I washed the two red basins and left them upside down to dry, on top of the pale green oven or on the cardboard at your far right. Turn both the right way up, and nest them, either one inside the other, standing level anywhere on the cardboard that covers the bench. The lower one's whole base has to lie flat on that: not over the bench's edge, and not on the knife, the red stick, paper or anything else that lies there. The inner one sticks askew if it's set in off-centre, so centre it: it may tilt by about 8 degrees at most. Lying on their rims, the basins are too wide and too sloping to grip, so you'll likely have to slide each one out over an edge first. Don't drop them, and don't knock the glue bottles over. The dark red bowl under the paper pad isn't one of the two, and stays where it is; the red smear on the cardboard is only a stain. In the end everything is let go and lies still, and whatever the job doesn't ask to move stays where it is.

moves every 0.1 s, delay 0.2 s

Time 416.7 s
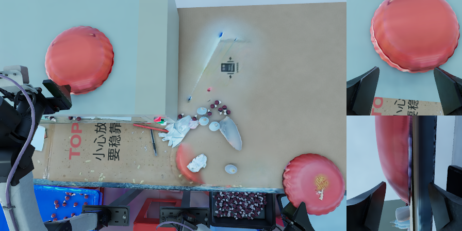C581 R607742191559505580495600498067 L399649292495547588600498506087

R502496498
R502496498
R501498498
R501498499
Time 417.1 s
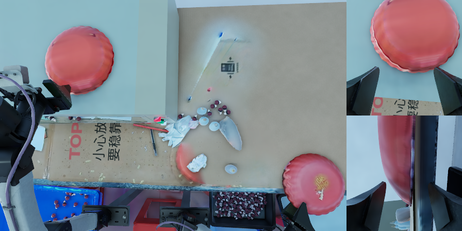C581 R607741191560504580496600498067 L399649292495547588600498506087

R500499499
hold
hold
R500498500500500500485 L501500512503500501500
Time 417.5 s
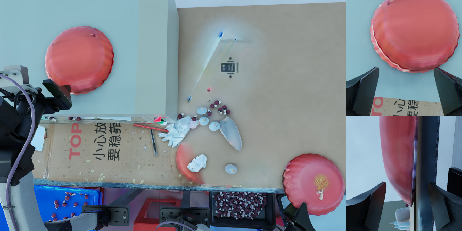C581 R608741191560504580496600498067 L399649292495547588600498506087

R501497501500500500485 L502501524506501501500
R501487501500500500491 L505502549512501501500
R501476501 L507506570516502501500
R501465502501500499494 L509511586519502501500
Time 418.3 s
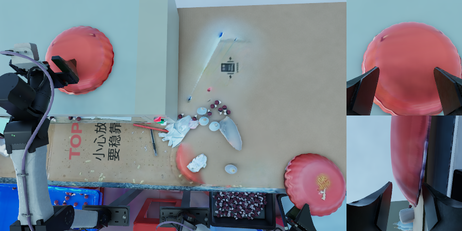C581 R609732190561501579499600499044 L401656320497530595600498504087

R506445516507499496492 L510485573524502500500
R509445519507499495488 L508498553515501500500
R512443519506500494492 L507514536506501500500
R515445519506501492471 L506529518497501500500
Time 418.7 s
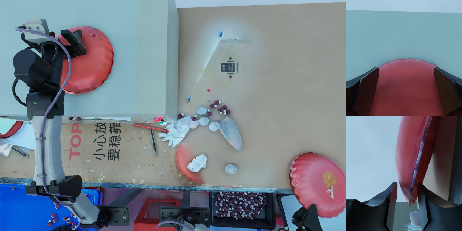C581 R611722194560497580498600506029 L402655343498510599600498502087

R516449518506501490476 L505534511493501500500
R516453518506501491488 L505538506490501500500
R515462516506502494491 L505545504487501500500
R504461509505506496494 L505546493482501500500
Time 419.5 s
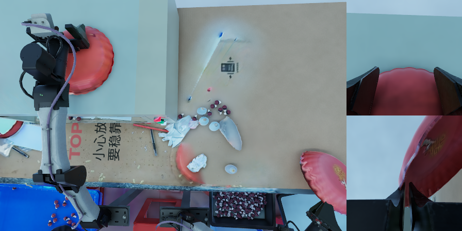C581 R614703203563484576507599515006 L402660344498514599600497502087

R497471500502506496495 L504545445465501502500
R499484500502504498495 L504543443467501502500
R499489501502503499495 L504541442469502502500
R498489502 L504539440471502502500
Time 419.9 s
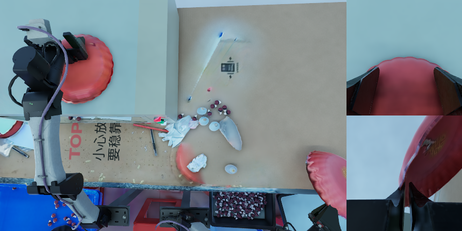C581 R613694203566479572513598516006 L402660332498532595600497503087

R497489502 L504537440473502502500
R497488502 L504535441475502502500
R498488501 L504533443476502502500
R499489500 L504528451480502502500
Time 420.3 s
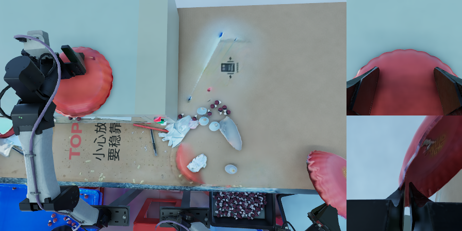C581 R613694203567479571512598517006 L403660318498544590600497504087

R499494500 L504524458484502502500
L503520470488502502500
L504515478491502501500
L504505487495502501500
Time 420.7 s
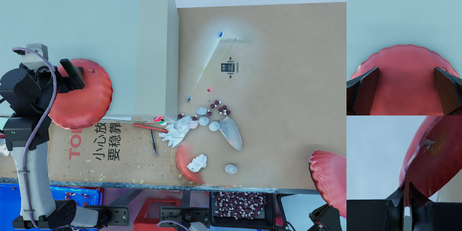C581 R613691203567478570514597517006 L403660307498549587600497503087

L503496492499501501500
L503480494506501501500
L503465495513501501500
L503457496517501501500
L503452499519501501500
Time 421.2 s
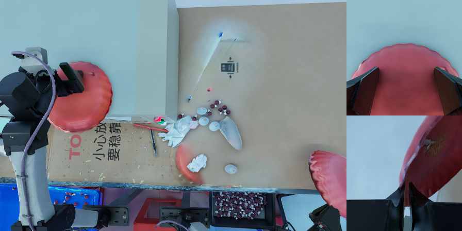C581 R613691203567478570514597517006 L403658306498548588600497503087

L503463502515501501500
L503478504510501501500
L503491504505501501500
L504496503503502501500
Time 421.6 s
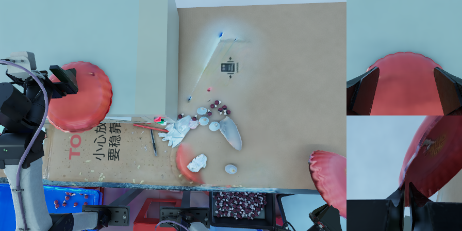C581 R613691203567478570514597517006 L403647305498535594600497503087

L504494502503502501500
L503494502503501501500
L503494501
L502496501
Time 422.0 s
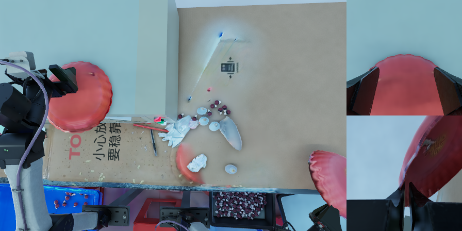C581 R613691203567478571514597517006 L403647305498534594600497503087

L501497500
L500498499
L500498499
L500499499
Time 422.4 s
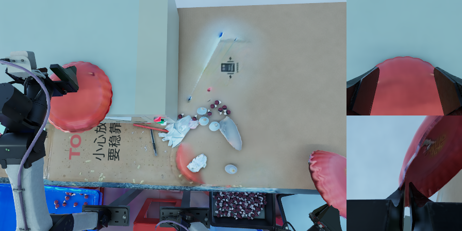C581 R613691203567478571514597517006 L404647306499533595600498502087

L500499499
hold
hold
hold
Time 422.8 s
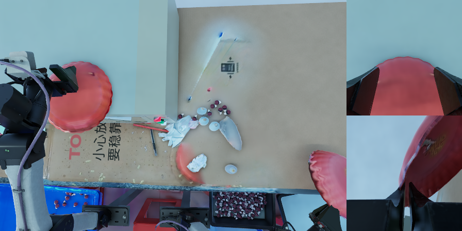C581 R613691203567478571514597517006 L404646306499532595600498502087

R495498508494500498495
R490495515489500495495
R483490525481501491495
R479487530476501487495
R474490533471501484495
R473496532468502483495
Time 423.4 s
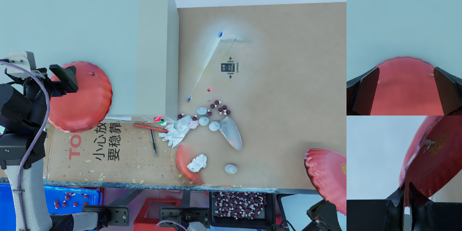C581 R607687210565482574520598506006 L404646306499532595600498502087

R470504531465502481495
R468508530463502480495
R464512527461501479495
R461514525460500477495
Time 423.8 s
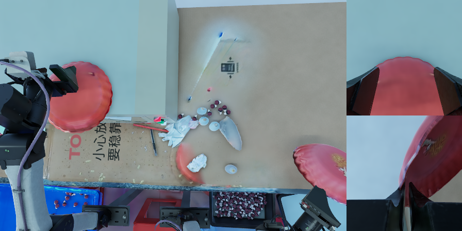C581 R594680222560491579541589479006 L404646306499532595600498502087

R458516520459498476495
R456519517458496475495
R453521512458494474495
R450522509458492473495
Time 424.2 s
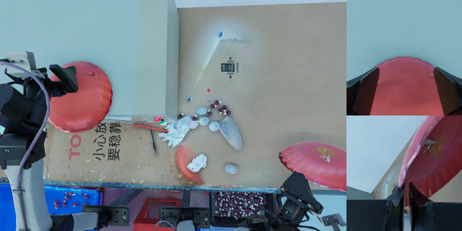C581 R578677232556503583564562455006 L404646306499532595600498502087

R448523503458489473495
R447522499458487472495
R446522494459485470495
R445519491460482469495
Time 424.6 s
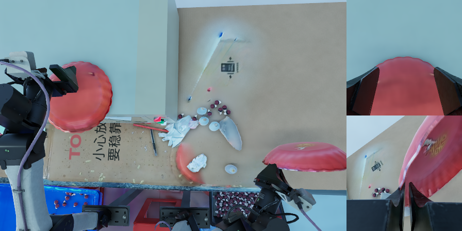C581 R559678236549518585582523448006 L404646306499532595600498502087

R446517486462480468495
R447515483463478468495
R447514480466475468495
R447512478468472469495
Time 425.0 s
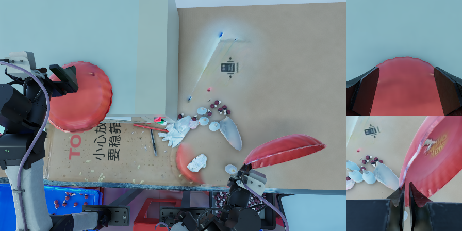C581 R539681234538533586592481467006 L404646306499532595600498502087

R448510475471470469495
R448509474474468470495
R449509472477465471495
R451509470479464472495
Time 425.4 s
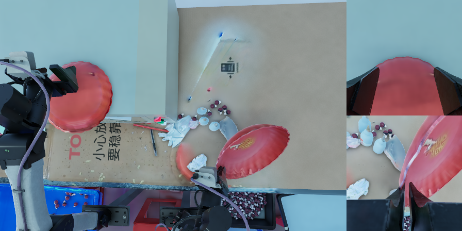C581 R519685228522547585587451505006 L404646306499532595600498502087

R454508469483462473495
R456509470485461474495
R460510470488460476495 L499499490501499494500
R461509471491459478495 L499498479503497488500
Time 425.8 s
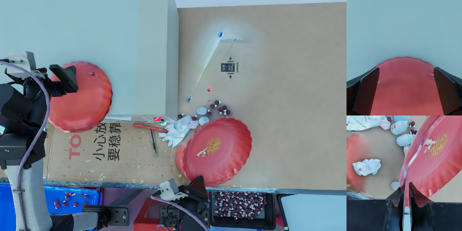C581 R502688220500557582562435545006 L404646306499532595600498502087

R464509474493459480495 L498494461507494477500
R464510478495458482495 L497484451513491467500
R466513484495460483495 L497478446517491460500
R466516490496462484495 L495474448519491456500
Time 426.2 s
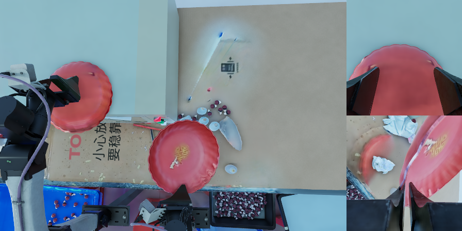C581 R487692212474565572522432570006 L405650293499533594598484507087

R465523499496467484495 L497481452520494455491
R465528507495472483495 L500489455520496455491
R463531516497479482495 L502498457520499455483
R459529523500483484495 L502499457522501455489
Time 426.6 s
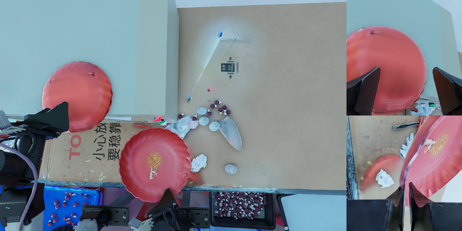C581 R475699208457573553482435574006 L403647273498517599583445511078

R457529524505486486495 L502499458523504456483
R457528525508490488495 L502498457524506456489
R459529522510494490495 L504507467524508459488
R461531521510497492495 L505517475523510461495
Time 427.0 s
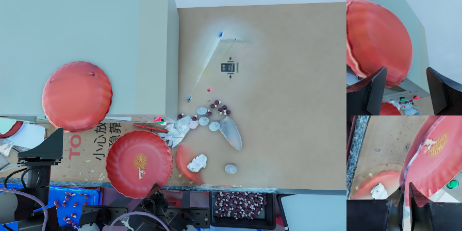C581 R462711212462582542454444569006 L402653256497499600552414501057

R468533517510502495495 L505535490521511465500
R474534515509505497495 L503543498522511468500
R481533512508508500495 L503535501520510474500
R487532510506510502495 L502520499521508479500
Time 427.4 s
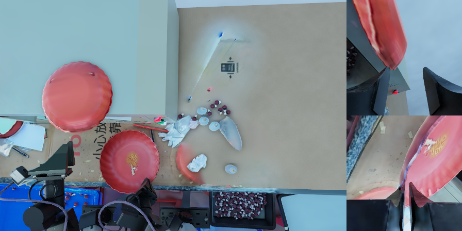C581 R453725214470585544443447563006 L403670251499484599517403484052

R491522509505509503495 L503488493522505489500
R496516507504507502495 L503470490521503496500
R500510505502504500495 L504462488519502500500
R503507503502503499495 L503476492512501500500
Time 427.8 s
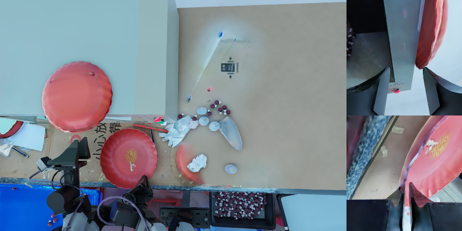C581 R449733215470582549449443564006 L402682253499478597497403478052

R503505503501502498495 L502489496506501500500
R504504502501502497495 L501495497504501500500
R504504502501502496495
R504504502500502496495 L500504501
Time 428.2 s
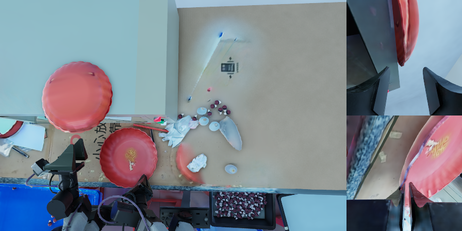C581 R448734215469581550451441564006 L403675251500467594499406467052

R504503502500501497495 L499505501
R504502501 L499505501
R504502500 L499504501
R504502500 L499503501
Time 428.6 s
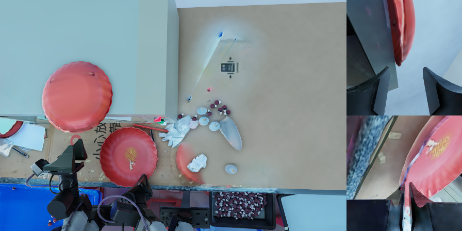C581 R448734216470581551450441564006 L403675251500466594498406466052

R503502500 L499502501
R503502500
R503502500
R503502499
R503501499
R503502499
R503501499
R502501499
R502501499
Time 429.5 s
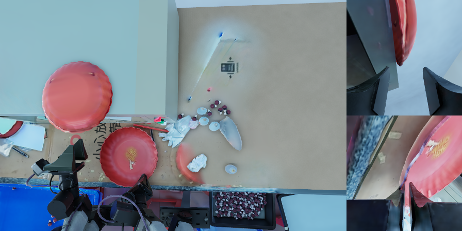C581 R448735216471581551450441564006 L403676251500466594498406466052

hold
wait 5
R501501499500500499525 L500497509
R501500499500500499525 L499494519
R499499500500500500520 L499487530
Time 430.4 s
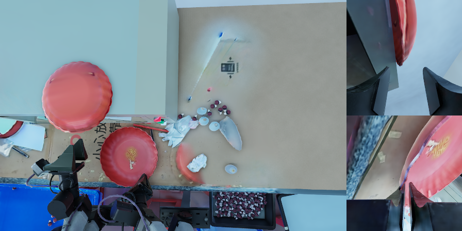C581 R449735216472581551449443564009 L403676251500467594498406467052

R494496502501500503500 L499478537504500501500
R492495502502500504500 L498476532505498501500
R492494502502500504500 L497480524505497501500
R492494502502500504500 L497480511506496502500
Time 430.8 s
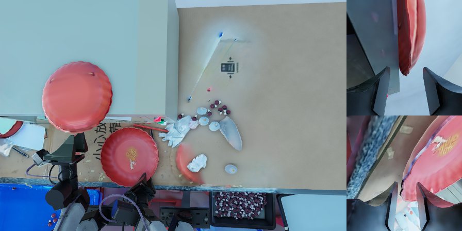C581 R451736215475583549447446565029 L403676262503471596495404471052

R493495503502501504500 L497484506506497502500
R494495503502501504500 L498487503505497502500
R495496502501501503500 L498488503505497503500
R496497501 L499485502506497503500
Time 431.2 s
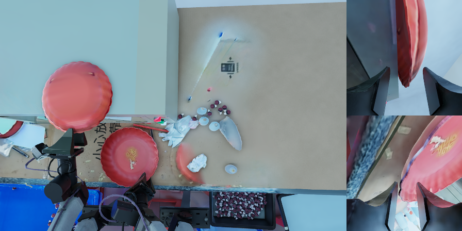C581 R450735216474582550448444565029 L403675264502470595494405470052

R498498501 L499486502506498503500
L499486501505498502500
L499490500504498502500
L500493499503499501500
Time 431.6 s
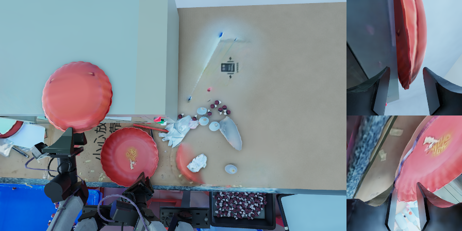C581 R449734216473582551450443565029 L402673265501468595496405468052

L500495498
L500497499
hold
hold
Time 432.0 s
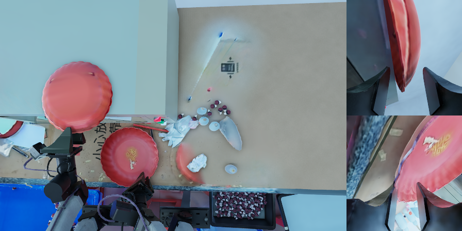C581 R449734216473582551450443565029 L402671265500466594498406466052

hold
hold
hold
R502496497 L500498498499500500483
R503492494 L500494495499500500483
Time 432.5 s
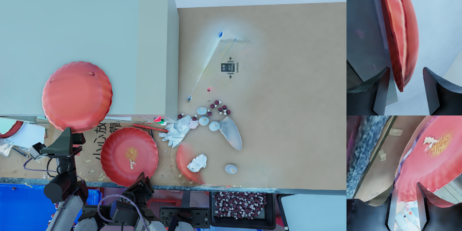C581 R449734216473582551450443565029 L402671265500465594498406465052

R506481491500502501500 L500487496499500500480
R508471489499504501500 L500484498498500500490
R510459493497513503500 L499479503500500499491
R512453498495522504500 L498476505501500499500
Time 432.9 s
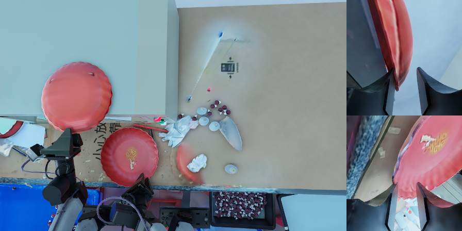C581 R449729214470580551452441565029 L403666263501462593499407462026

R525453502493531506500 L499473510503500498474
R539458503492537507500 L499470512505500498476
R564470501490541507506 L500471514504501498489
R580476498491542508506 L498481517501500498500
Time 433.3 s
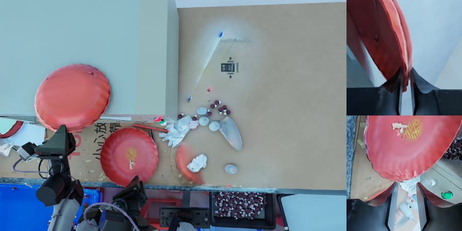C581 R449712216472579555477439576029 L403654265502454589499411454005

R588480495491541510506 L493477504505500497500
R586481491491539511500 L489470489512500497500
R580483489490536512500 L487470481514500497496
R572483488491532514500 L487466477517500498496
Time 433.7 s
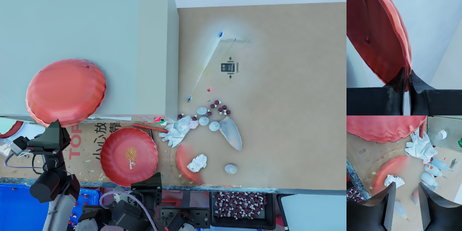C581 R476702219490578562526441577037 L402648268502451587499413451005

R566484490492527515505 L491472481514501499496
R559483492494523516505 L496479486510502499496
R553481497497519518505 L499486490507502499496
R550482504499517519500 L500490493505502500496
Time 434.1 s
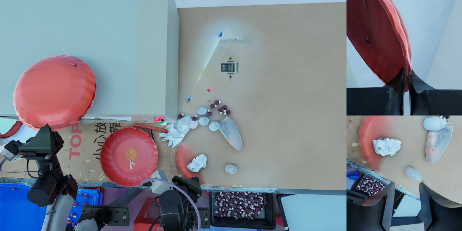C581 R507693216514579560570450550041 L399642264500442581499419442005

R538486508501512518500 L500492495504502500496
R527489509503508515500 L499494496503502500496
R507494508503500511500 L500494496
R495496505503496507500 L500495497
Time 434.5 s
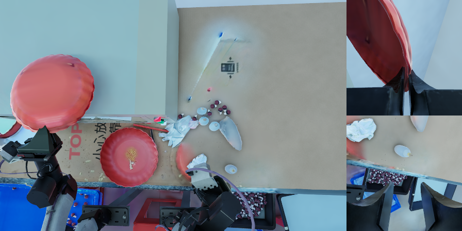C581 R526688216518583553588463528043 L399640263500439580498420439005

R489498504502494505500 L501498498
R489500503501494505500
R491500503501495504500
R491500503501495504500
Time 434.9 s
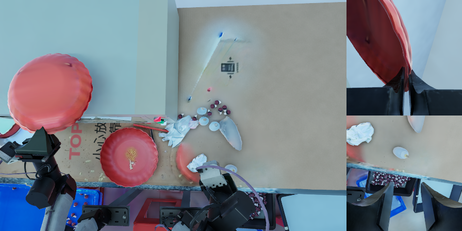C581 R527687217516583554590465527043 L399639262500438578497422438005

R493501502501496503500
R495501502500497502500
R498501501
hold
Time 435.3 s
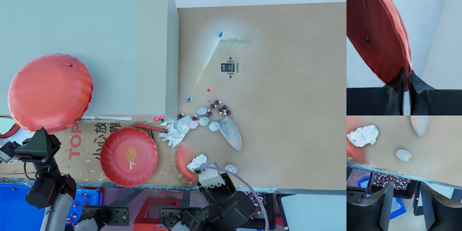C581 R525687218512582556589467530043 L399639262501438578497422438005

hold
hold
hold
L502500498498495505496
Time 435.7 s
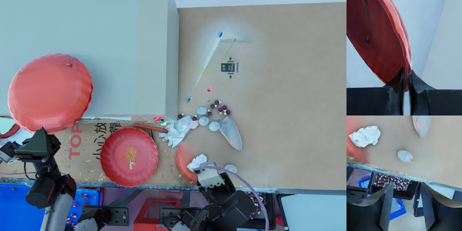C581 R525687218510583555589468531043 L399639262501438578497422438005

L503501495496491510496
L507501490493484520496
L509503488490479528496
L510510490486475533496
L509519496483474535496
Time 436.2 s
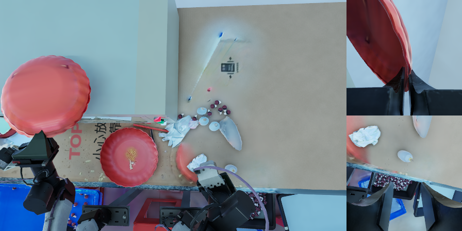C581 R525687218510583555589468531043 L401634257501437578516423438004

L508525501480473537496
L509526503479474538496
L507523500480474540496
L504522498481474541496
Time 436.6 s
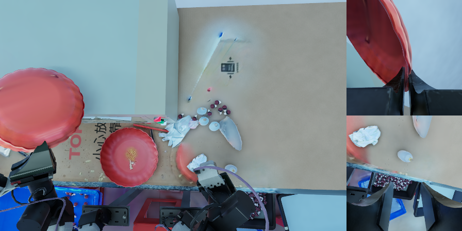C581 R525687218510583555589468531043 L405634251503445584555431453004

L502522496481474542496
L502523495481475543496
L501525494481476544496
L500526492481476545496
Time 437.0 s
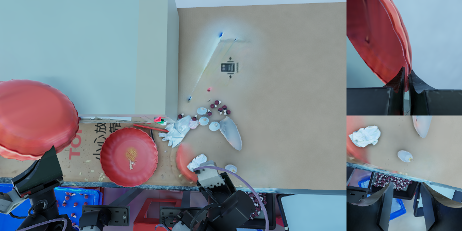C581 R525687218510583555589468531043 L410633247505456590585455473004

L499530490480478546496
L498532487479479547496
L496536484478481548496
L495538482477482549496
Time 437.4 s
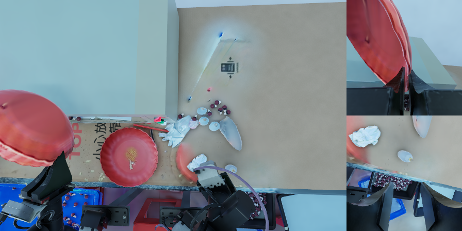C581 R525687218510583555589468531043 L416636243508471595599490489004

L493540480477484549496
L493543481476486550496
L493545481475488551496
L493545481475491552496
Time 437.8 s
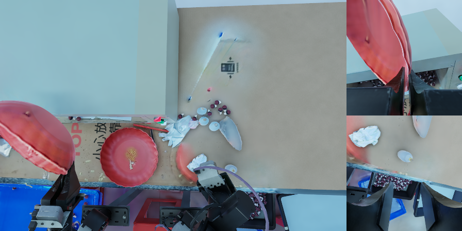C581 R525687218510583555589468531043 L421643236510491599596528493004

L494544480476494553496
L493543478477497553496
L493542475478501552496
L492542473478503551496
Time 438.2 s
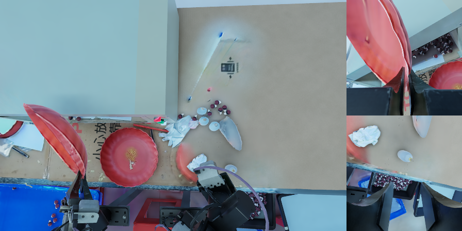C581 R525687218511583555589468531043 L426653231509517598576562482004

L491548472478505547496
L490551471479506543496
L489560471480507538496
L491564470480508534496
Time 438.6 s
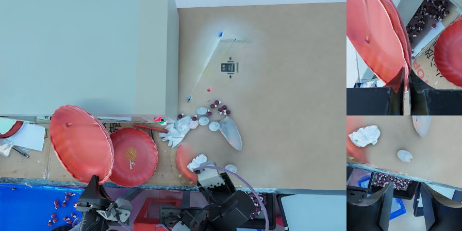C581 R525687218511583555589468531043 L431666224508543590544580458004

L493575473479508529496
L494582475480507526496
L494583481482506521496
L498582484485507517496
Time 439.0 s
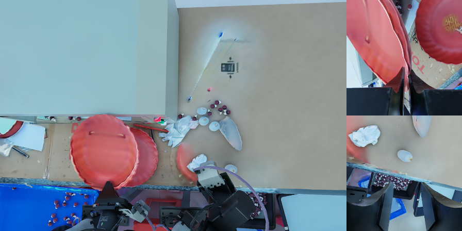C581 R525687218511583555589468531043 L434687217504562578521576438004

L499566492491505511496
L499552497496504508496
L497529501500503506496
L495515501501503506496
